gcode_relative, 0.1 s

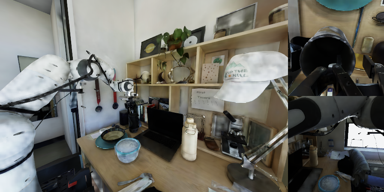R 650 313 197, 0 0 -100, -21 98 0, 42. Camera 165 -481 483, 65 75 -13, 76 -65 0

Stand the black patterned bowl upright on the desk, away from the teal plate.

G91 G1 X-16.1 Y4.4 Z6.0 A-0.1 B-0.1 C0.1 S41.8
